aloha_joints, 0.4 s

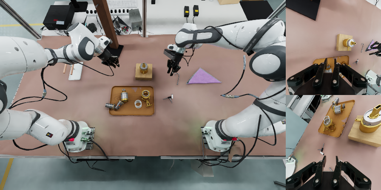R joints 4 28 25 -106 16 109 -91, 434 -197 135, -50 23 -83, 83 41 -39, 38. L joints -27 -3 -2 -135 -30 140 -8, 449 221 224, 0 -39 -92, 1 -92 39, 28. Camera -53 17 935, 35 1 -94, -1 -100 -1
[-0.475, -0.048, -0.030, -2.358, -0.524, 2.447, -0.132, 0.32, 0.065, 0.493, 0.428, -1.847, 0.285, 1.910, -1.581, 0.43]

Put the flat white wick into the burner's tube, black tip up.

[-0.475, -0.059, -0.029, -2.372, -0.551, 2.453, -0.108, 0.32, 0.031, 0.453, 0.480, -1.991, 0.219, 1.944, -1.928, 0.43]
